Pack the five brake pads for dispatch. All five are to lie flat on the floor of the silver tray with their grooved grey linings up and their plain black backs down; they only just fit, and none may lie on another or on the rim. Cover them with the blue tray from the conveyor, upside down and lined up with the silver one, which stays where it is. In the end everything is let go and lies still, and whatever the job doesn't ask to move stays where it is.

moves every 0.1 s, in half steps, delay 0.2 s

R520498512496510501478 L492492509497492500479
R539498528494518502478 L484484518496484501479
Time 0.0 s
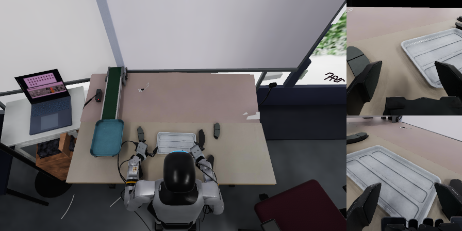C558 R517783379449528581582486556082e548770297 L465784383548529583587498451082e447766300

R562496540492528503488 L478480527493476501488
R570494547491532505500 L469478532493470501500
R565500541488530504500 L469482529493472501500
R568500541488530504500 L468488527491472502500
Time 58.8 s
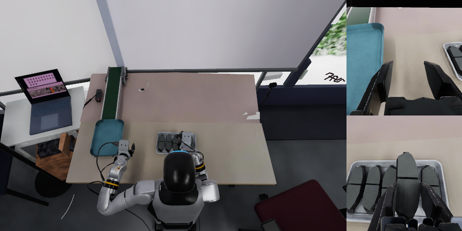C558 R510780385497566575600506499033e533767323 L433765376502546589599513491048e424741292

R512516506500508490490 L459496499498490524500
R512512506499506493490 L463496498500490520500
R512512506500506497490 L463496498500490520500
R511512504e495504494 L460496498500490523500
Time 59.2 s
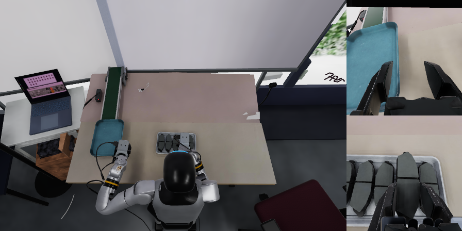C558 R511783385502567575600501497033e532767323 L429765375492547588596526494048e424740292

R511512504e495504494 L462494500498490524500
R511510507502504496490 L460494498498490524500
R513508507501506494490 L466494499500492520500
R512506506502506496490 L472492499501494514500
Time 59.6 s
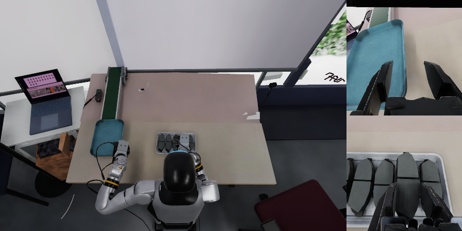C558 R511786385501567574600501497033e532768322 L426766375485547587594535497048e423739293

R508502504 L476490501502494509500
R508500504 L477490500502494509500
R509498505 L477490500502494509500
R509498505 L478490502501494507500
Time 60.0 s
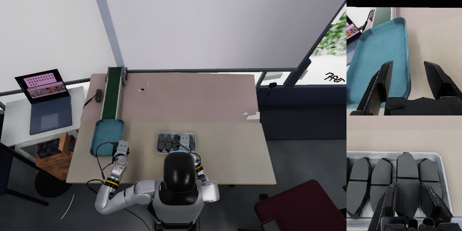C558 R511787385502567574600501496033e532768321 L425766375483547587592538497048e423739293

R508498504 L481490502502496506500
R505498503 L486492501
R504498502 L491492502
L497494502
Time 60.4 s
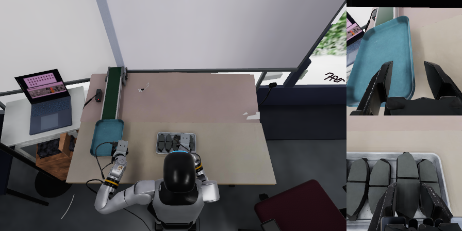C558 R512787386504567574600500495033e532768321 L422766374480547586591541499048e423738293

hold
hold
hold
R494512499 L500514510497498500478
R489526499 L499528518494496499478
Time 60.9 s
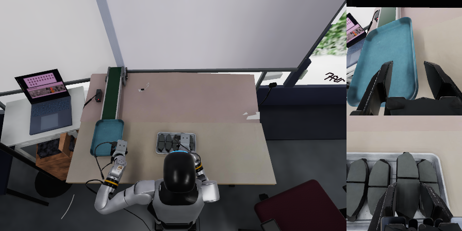C558 R512787386504566575600500495033e532768321 L422765375480546587591541500048e423738294

R490536497 L500544520492496499489
R493538495 L500552513487496500500
R498526497 L501548512490496500500
R499512498 L503544510490498500500
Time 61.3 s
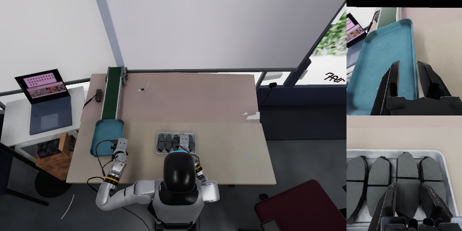C558 R511791386504566575600499495033e533768320 L422768379478546586591541501027e423740298

R499506498501500502514 L502532503492498499500
R500504497500500500506 L503522498494500499500
R499504496 L505514496494500499473
R502508493 L506510498497500500473
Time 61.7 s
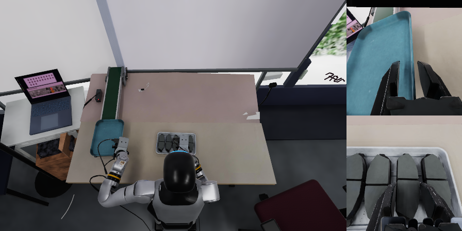C558 R511792386504565576600500494041e533769320 L421772381477549584591541501027e424742300

R501500494 L506510498497500500488
R499492496 L504508499
R500486497 L504506499
R500482500 L504506499
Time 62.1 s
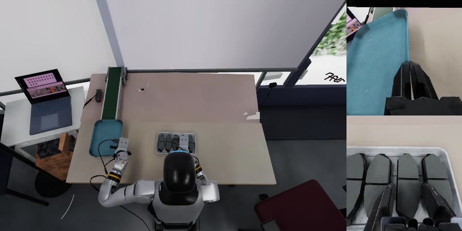C558 R511792386504565575600499495039e533768320 L421773381476549584591542502003e424742301

R497470500 L504506499
R497460500 L504506499
R490444503504494505500 L508480497
R485434507508488504500 L513454497
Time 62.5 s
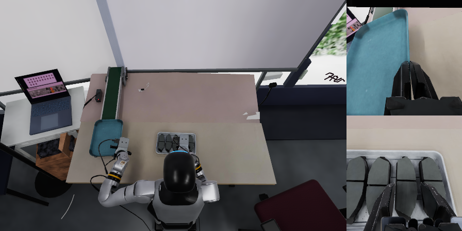C558 R511787386505565576600499494039e532768321 L421773381476549584591542502003e424742301

R475430510512480506500 L534428498508502491498
R467430513516476508500 L546408504521502488498
R463430514519474508500 L559418510538500483498
R463430514521472507500 L564440511541500481498
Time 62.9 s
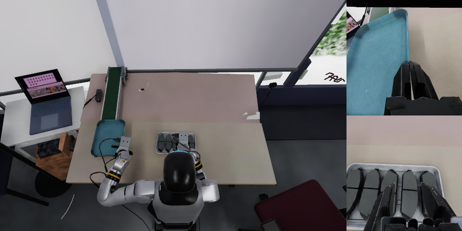C558 R507775388496559580600502504039e530765326 L427766380480550585593537500003e424742301

R460430511519470508500 L567454511546500477498
R461432505518470506500 L566458509545502480498
R462432500518472506500 L570462509544502478498
R462432494519472508500 L567462508544502481498
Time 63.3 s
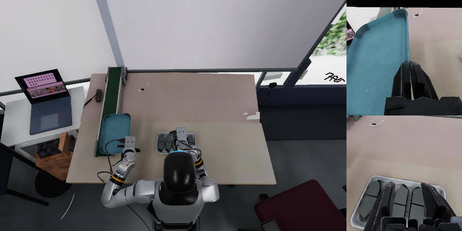C558 R501762391481548585598503520039e531762330 L439760381487532594597522506003e427749300

R463430488519472508500 L569462507542502480498
R462430484521470507500 L571462506544502478498
R464430477521470507500 L575464505544504478498
R463430473519470508500e517474525 L574464503545504480498
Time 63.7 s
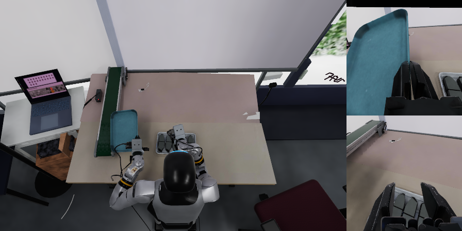C558 R495749390465536586593503536039e531759335 L451756383490512599599506509003e435758299

R465430472519472508500e519470528 L572468502544504478498
R462432471518472506500 L575468502544504478498
R470458478509480505500 L577468501544504478498
R488482491502492503500 L577466501544506478498
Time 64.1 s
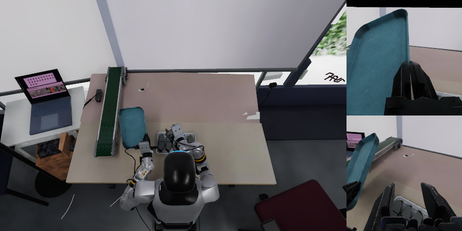C558 R488737385449523583585501552039e533755339 L463752384490489599599489509003e444765300

L552474498529504485498
Re517494505 L548478496527504486498
Re519494505 L546478494527504486498
L552476495528506483498
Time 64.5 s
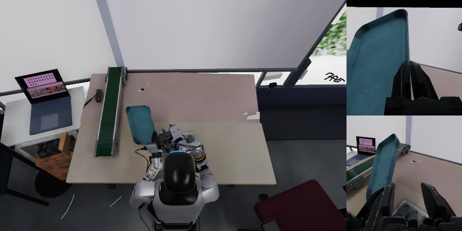C558 R487734384446522581583500555039e533753340 L472749385489472595598479506003e454769303

R496500498 L536480494520504490498
R500500503 L532482495518504491498
R502500503 L531482494517504492498
L533482494518506491498
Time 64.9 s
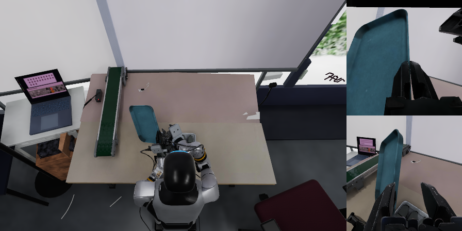C558 R486734384445521581583501556039e534753340 L477747385487463592596472502003e459770306

L529482492515504490498
L528482493514504492498
L528482493514504492498
L529482495515506493498
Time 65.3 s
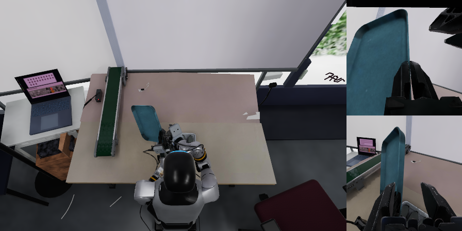C558 R486734384445522581583501556039e534752341 L481746385485458589595468500003e462770307

L525484493512506493498
L519484492509506495498
L515484493508504497498
L515484493508504497498
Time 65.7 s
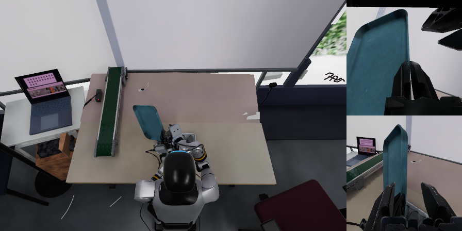C558 R486734384446522581583501556039e534752341 L483746385485454588594466498003e464770309

L515486493508504497498
L512486493505504496498
L511488494503504498498
L508492497
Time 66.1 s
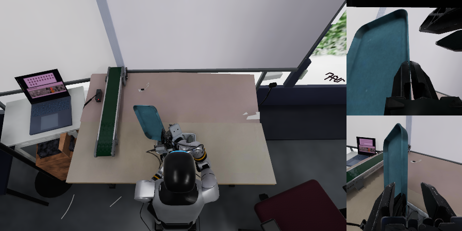C558 R486734384446522581583501555039e534752341 L484745385485453587594465497003e465770309

L503496498
hold
hold
hold
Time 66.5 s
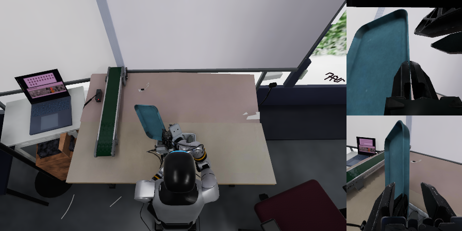C558 R486734384446522581583501555039e534752341 L485744384486452587593465496003e465770309

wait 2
R486510521500500500495
R471518541499500498495
R466522560
R461520564
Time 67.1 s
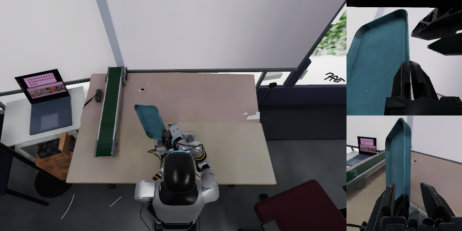C558 R484736387445523581583501556035e534752341 L485744384486452587593464496003e465770309

R468516556
R475512545
R487504525
R494500512
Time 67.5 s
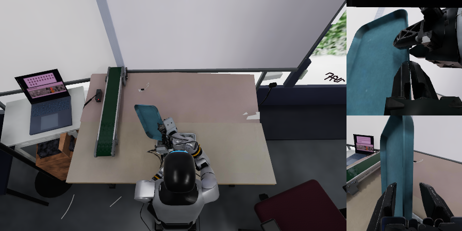C558 R478740396446524581583501555035e532750342 L485744384486452587593464496003e465770309

R498496504501500502465
R498494501501500502465
R498492501501500502480
R501492502501500502485
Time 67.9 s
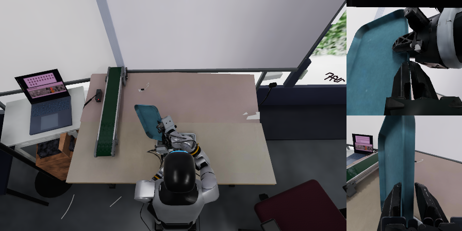C558 R477740397445524580583501556015e532749343 L485744384486453587593465496003e465770309

R501492502501500502485
R501494502501500502485
R501494502 L500500500501500502514
R501494502 L500502500501500502514
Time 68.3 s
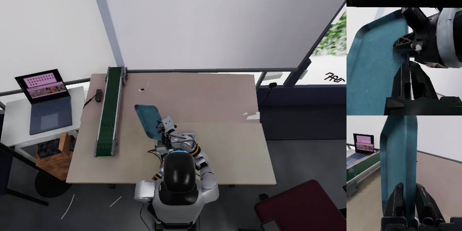C558 R477740397445524580583501556015e532749343 L485744384486452587593464496003e465770309

R501496502 L500502500500500500510
hold
L502512483
L503520465
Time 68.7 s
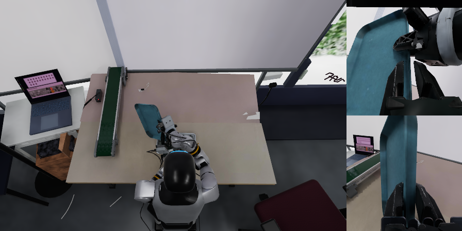C558 R477739397446524581583502556015e532749343 L485744384486451586593465495015e464770308

R503500495505500493490 L496528447497506505500
R507500492510502484490 L488528439495512509500
R512500486517502474490 L476522453490520513500
R514500482523502467490 L468514469485526514500
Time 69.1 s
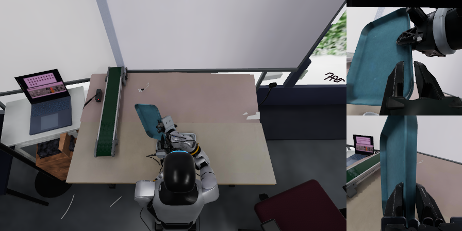C558 R478739397446523581583498556015e532749343 L483749376490454588595469494016e460769302

R517496479527502463490 L461514482482528516540
R517496479528502461490 L459516484480526516540
R518500481528504461490 L456516486480524516530
R519504482528504461490 L450514488481522515511
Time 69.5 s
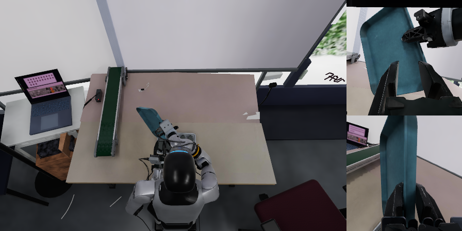C558 R480739394452523585580473553015e534748343 L479752371513462592595480478050e446764295

R521508481528504461490 L447512491481520515500
R521508481528504461490 L444510490484520515500
R521510481528504461490 L444508490484520515500
R520514484528506461490 L443506492485520517500
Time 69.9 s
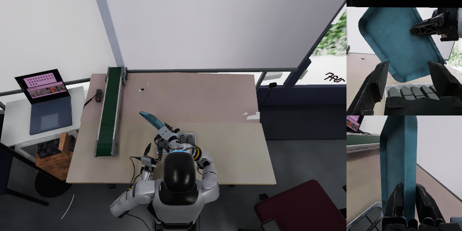C558 R483741390457520588572448547015e536747344 L472756368532476592593487464060e432753292

R523518484529506462490 L441508493484520518500
R523522484529506462490 L440508491485520520500
R523526484529506462490 L438508492485520520500
R522530483528506461490 L439506494488520520500
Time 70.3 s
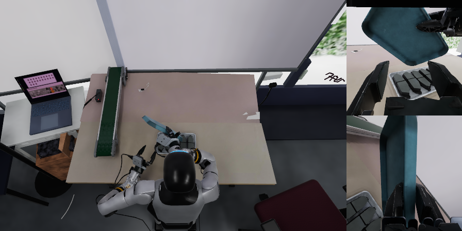C558 R486744387462515591557426536015e538747344 L465759364550492586586493450060e424739293

R523534484529506459490 L441506496488520520500
R525538483530506461490e513502497 L441506496489520521500
R522542483530506461490 L438506495487520523500
R521546481528504461490 L436506497487520523500
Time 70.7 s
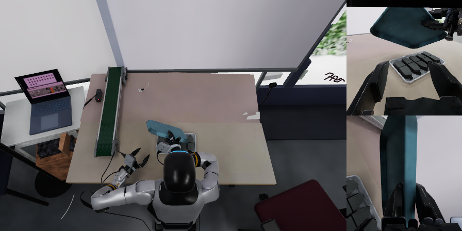C558 R489751383466509594538410522015e540749343 L457762360564507577577496436060e421728296

R520544484526504465490 L454500503494510515500
R520536487525504467490 L470496511499500508500
R518530491522506473490 L483494511502496506500
R513514497515506483490 L484494512504496505500
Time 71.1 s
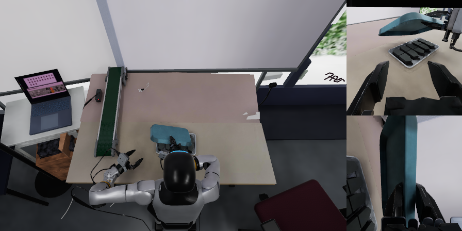C558 R492759380468503595519402510015e541750341 L451763358571516569570497429060e420722298

R512510499515504486490 L484494512504496505500
R510510497513504487490 L484494512504496505500
R511514494513504487490 L489496509
R510512497513504487490 L492496506
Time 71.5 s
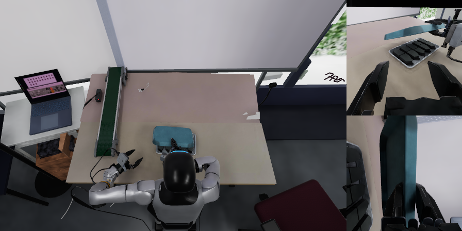C558 R493762379469500595509400503015e541752340 L451763359570517569571498429060e420722298

R510510497513502487490 L495498504
R509510495513502487490e503518485
R508510497510502490490e503518485
R507502499509502493490
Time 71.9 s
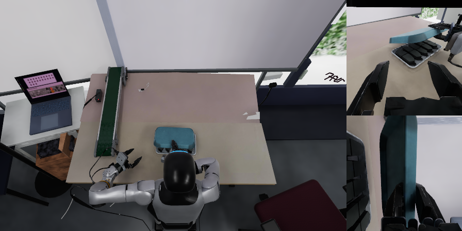C558 R494765378469498595503400499015e541753339 L450762360569517570571499430060e420721298

R504494502508502497490
R504498499
R506498501
R504498502
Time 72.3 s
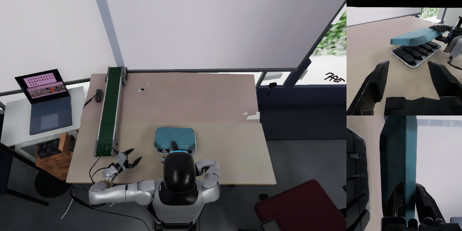C558 R495766378469496595501400496015e541755338 L450762360569517570571500430060e420721298

R503496500
hold
hold
hold
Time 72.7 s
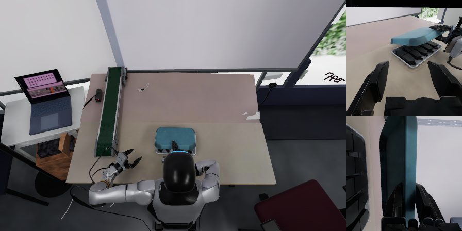C558 R495766378470496595499400495015e541755338 L450762360569517570571500430060e420721298

hold
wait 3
R500518500
R501536502497500500490
R501544504
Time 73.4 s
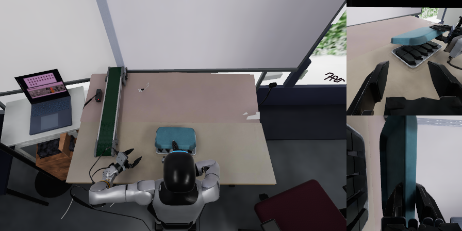C558 R495766378470495595500400495015e541755337 L450762360569517570571500430060e420721298

R502542503497498500490
R501536502
R501534502494498499490
R502524503
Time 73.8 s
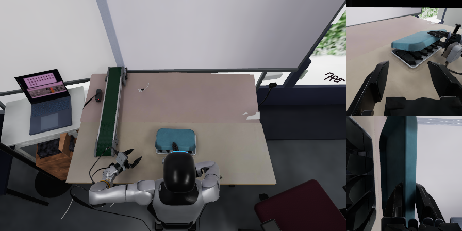C558 R495772378470495595501400495015e541756336 L450762360569517570571500430060e420721298

R500512500
R497512500489496499514
R497516500479492499512
R494520499466488502521
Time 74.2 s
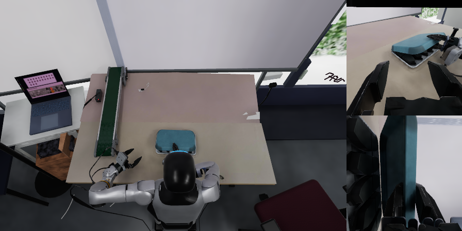C558 R495774378470497595501400498017e542756337 L450762360569517570571500430060e420721298

R494528499457486503513
R492530496454484503519
R492528496454484503513e527470512
R492528493458486502519e523476507
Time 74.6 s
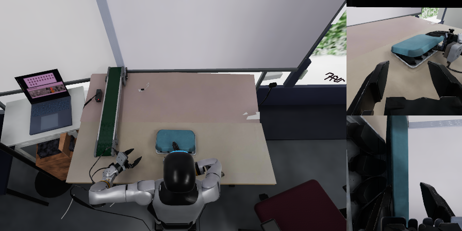C558 R495776379463514592502401516043e545752339 L450762360569517570571500430060e420721298

R492520496465490504513
R491512489480494503507
R496514478488496501500
R498516471493498501500
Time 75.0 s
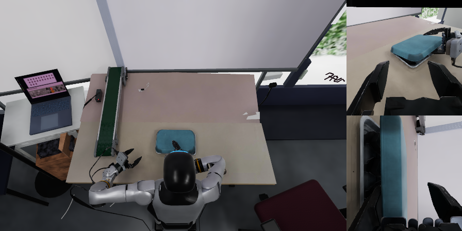C558 R494779379457531585502406535062e548748340 L450762360569517570571500430060e420721298

R499514470
R499514470
R501514469
R501516469
